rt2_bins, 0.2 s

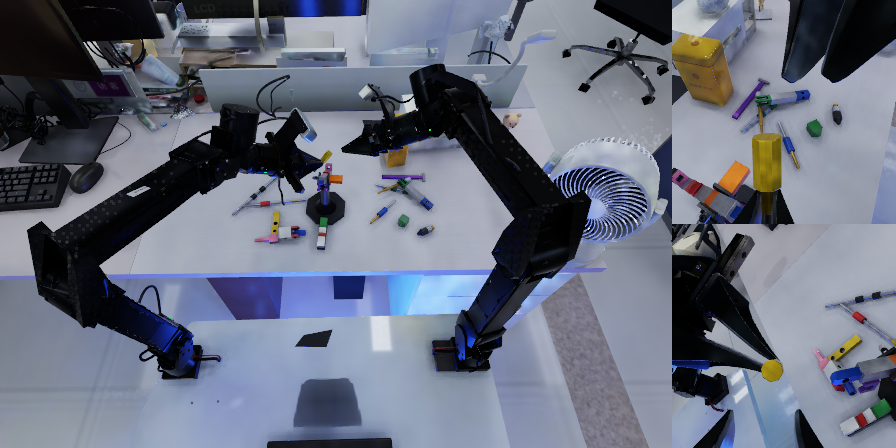R 330 -60 297, 7 89 -45, 69 -37 -62, 29. L 325 7 262, 33 -81 -48, -92 -40 3, 7. Camera -195 -25 835, 54 0 -84, -3 -100 -1

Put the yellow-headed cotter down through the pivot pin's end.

0 130 136 123 128 128 128 166 128 128 128 128 128 128 255
